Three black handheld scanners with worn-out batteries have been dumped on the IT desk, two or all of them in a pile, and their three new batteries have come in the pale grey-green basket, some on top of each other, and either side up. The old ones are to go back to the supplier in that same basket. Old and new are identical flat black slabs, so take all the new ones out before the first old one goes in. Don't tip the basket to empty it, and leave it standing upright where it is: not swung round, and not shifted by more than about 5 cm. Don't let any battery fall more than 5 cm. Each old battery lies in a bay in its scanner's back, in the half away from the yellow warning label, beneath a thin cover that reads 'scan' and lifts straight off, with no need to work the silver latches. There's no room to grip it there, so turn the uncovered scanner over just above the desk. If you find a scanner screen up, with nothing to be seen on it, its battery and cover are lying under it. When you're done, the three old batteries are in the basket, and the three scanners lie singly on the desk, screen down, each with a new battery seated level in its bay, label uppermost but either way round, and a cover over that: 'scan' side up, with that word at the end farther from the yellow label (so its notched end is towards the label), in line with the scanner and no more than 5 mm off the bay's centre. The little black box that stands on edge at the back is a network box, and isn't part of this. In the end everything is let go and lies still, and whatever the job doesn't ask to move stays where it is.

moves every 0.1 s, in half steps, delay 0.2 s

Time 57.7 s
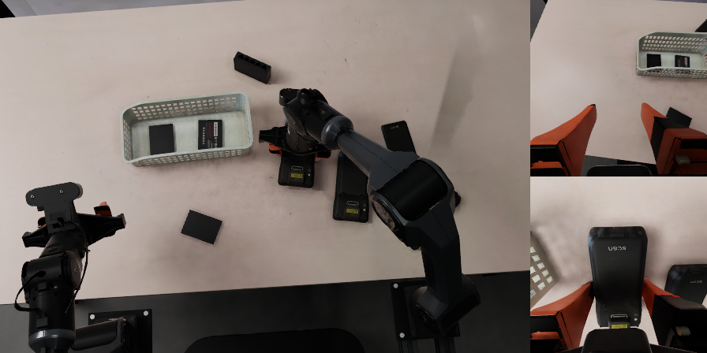C574 R513767335500600500599500489070 L413737298487583554597501522067

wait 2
R500512500
R500526498
R500532498
R504536494
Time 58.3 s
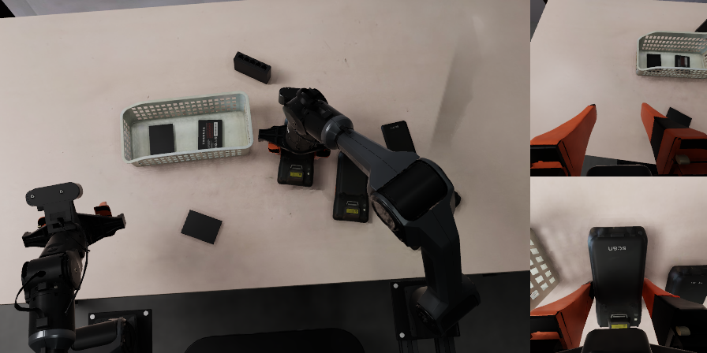C574 R513767336499600501599501489070 L413737298487583554597501522067

R507528493
R507520493
R505514492
R505512492
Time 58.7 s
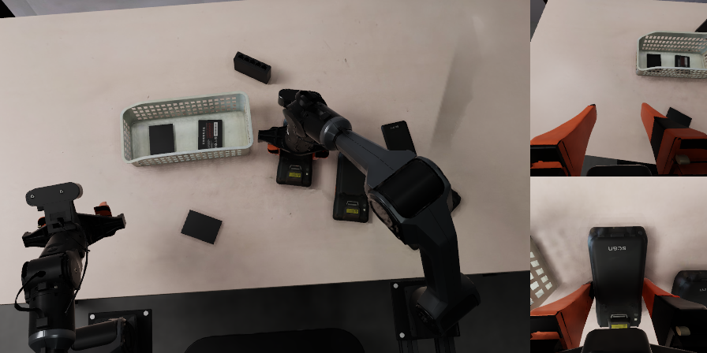C574 R512770336499600502599501488070 L413737298487583554597501522067

R505512492498498498517
R505512492496498498517
R505512492498500498513
R507510493
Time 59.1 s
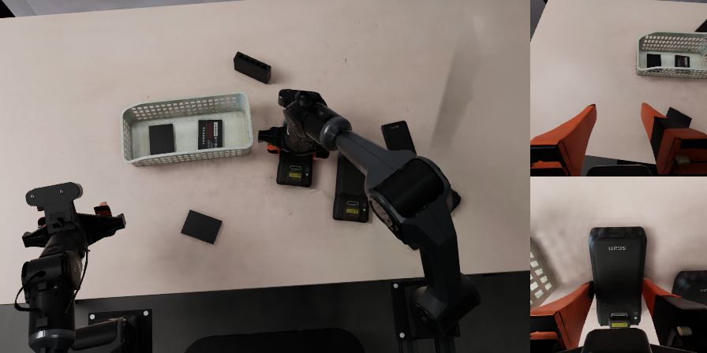C574 R512770336499600502599501489084 L413737298487583554597501522067

R505510492
R504506494
R502482498
R504460498
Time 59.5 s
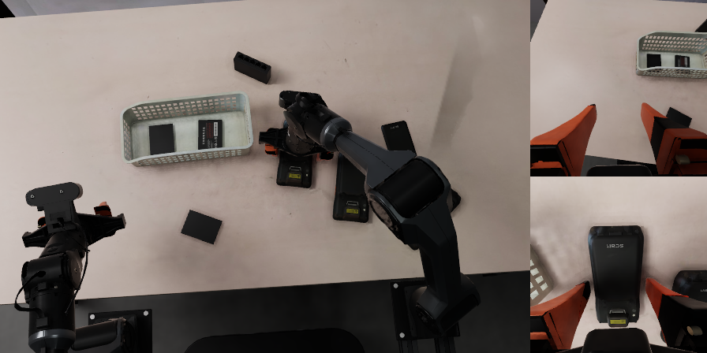C574 R513771335500600501599501489085 L413737298487583554597501522067

R503434506498500498495
R503412514500500500495
R504436530
R509472541
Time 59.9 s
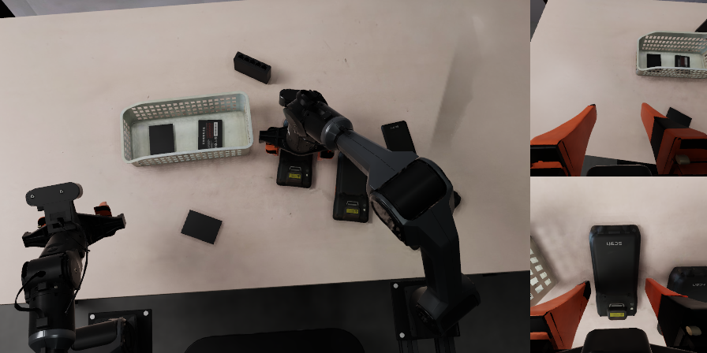C574 R513765336500600500599500489081 L413737298487583554597501522067

R509492533
R509500517
R506500504
R504496502
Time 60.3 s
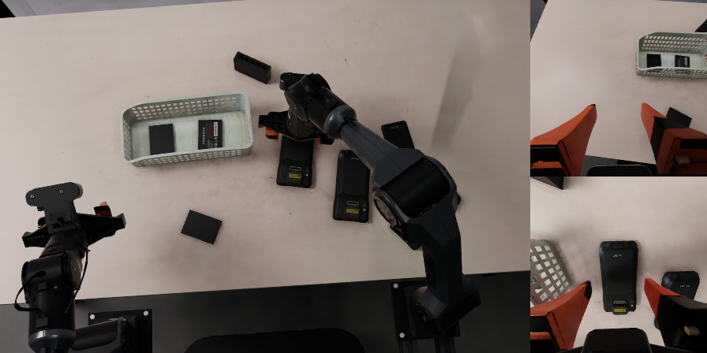C574 R513762341499600502599501488081 L413737298487583554597501522067

R504496502
R504496502
R504498502
R504498502
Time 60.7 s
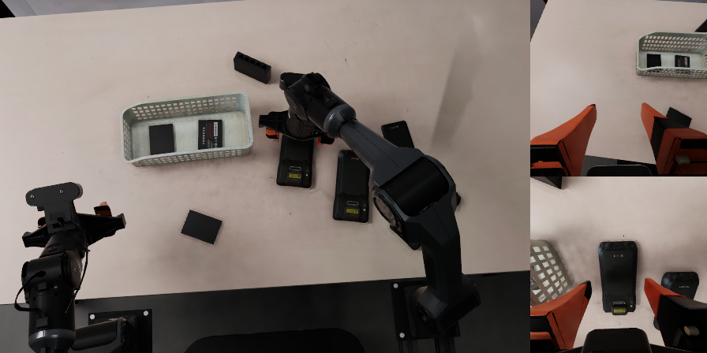C574 R513762341500600502599501488081 L413737298487583554597501522067

hold
hold
hold
hold
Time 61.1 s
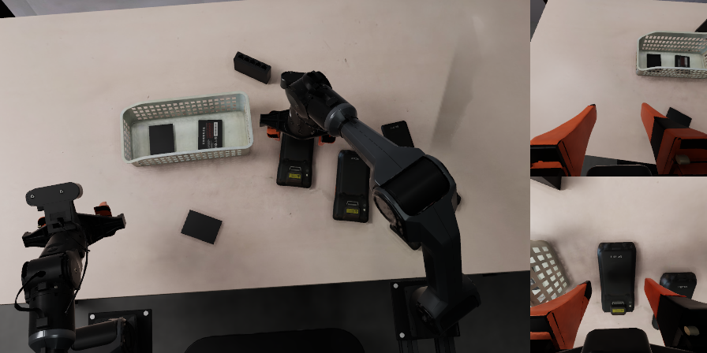C574 R514761341500600501599500489081 L413737298487583554597501522067

R498520506500502502500
R497540512
R497546510
R493540507
R494524501
R496512500
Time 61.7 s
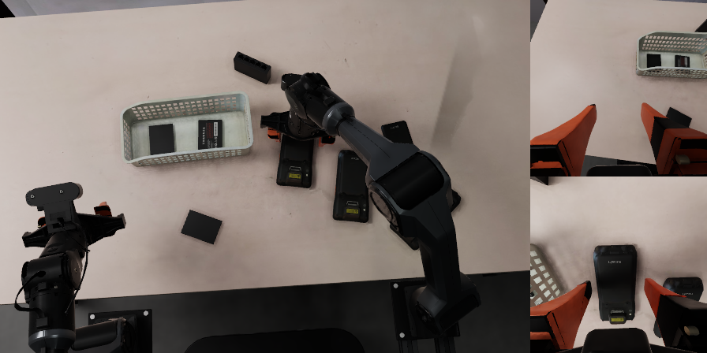C574 R514767342500600500599500488081 L413737298487583554597501522067

R496506498
R496504498
R496506498
R496504498
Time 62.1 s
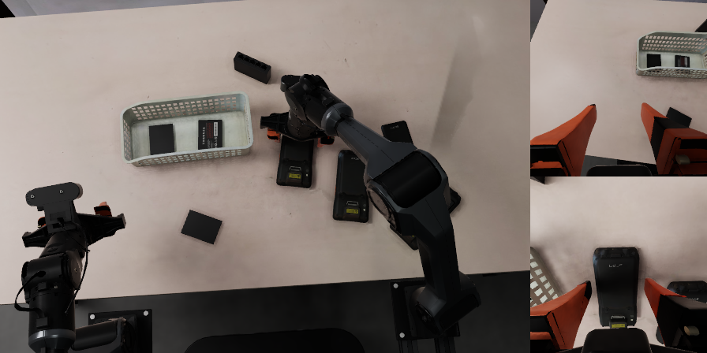C574 R514768342500600501599500488081 L413737298487583554597501522067

R496504498
R498502498
hold
hold
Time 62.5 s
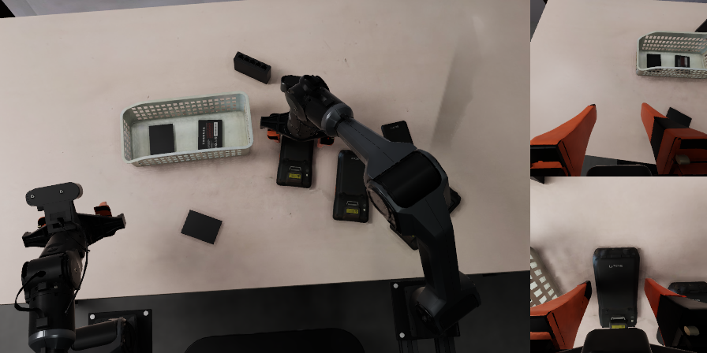C574 R514769342500600501599500488081 L413737298487583554597501522067

hold
hold
R498500500498500500460
R500500500500500500460
R500500500500500500473
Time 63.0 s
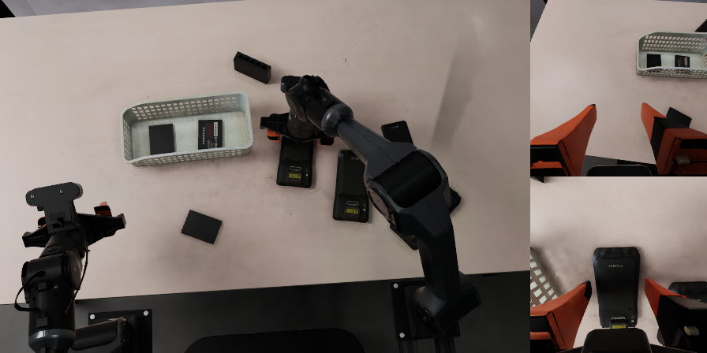C574 R514769342500600501599501488067 L413737298487583554597501522067

R500500500500500500482
R500500500500500500482
R500500500500500500482
hold
